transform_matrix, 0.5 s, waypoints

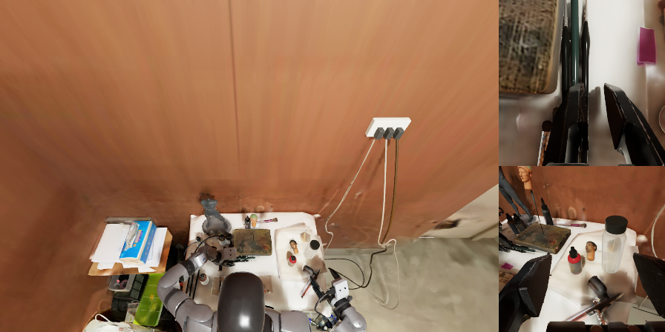R 171 -281 184, 90 37 -25, 37 -93 -6, 80. L 263 70 16, 2 -63 -77, -100 -8 4, 18. Camera -54 -10 1087, 65 1 -76, 1 -100 0
right matrix: 0.253 0.367 0.895 0.171 0.037 -0.928 0.370 -0.281 0.967 -0.060 -0.249 0.184; gripper: 0.080
left matrix: 0.085 -0.996 0.018 0.263 -0.769 -0.077 -0.635 0.070 0.634 0.041 -0.772 0.016; gripper: 0.018

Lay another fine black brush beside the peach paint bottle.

right matrix: 0.252 0.368 0.895 0.171 0.038 -0.928 0.371 -0.281 0.967 -0.060 -0.248 0.184
left matrix: 0.103 -0.995 -0.004 0.254 -0.773 -0.078 -0.630 0.070 0.626 0.068 -0.777 0.016
